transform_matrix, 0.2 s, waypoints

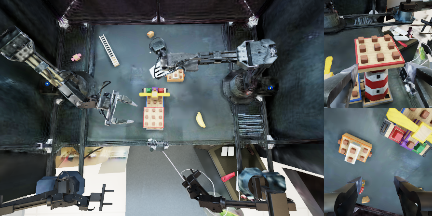R 32 -26 186, 21 9 -97, -44 90 -1, 54. L -180 117 231, -21 -95 -22, -98 20 6, 65. Camera -310 -5 1035, 19 -1 -98, -1 -100 1
right matrix: -0.874 -0.438 0.209 0.032 -0.428 0.899 0.093 -0.026 -0.229 -0.008 -0.973 0.186; gripper: 0.054
left matrix: 0.016 -0.977 -0.211 -0.180 -0.227 0.202 -0.953 0.117 0.974 0.063 -0.219 0.231; gripper: 0.065

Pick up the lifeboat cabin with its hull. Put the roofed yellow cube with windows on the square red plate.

right matrix: -0.918 -0.317 0.237 0.063 -0.300 0.948 0.105 -0.041 -0.258 0.026 -0.966 0.186
left matrix: 0.015 -0.977 -0.214 -0.184 -0.221 0.205 -0.953 0.114 0.975 0.061 -0.213 0.234
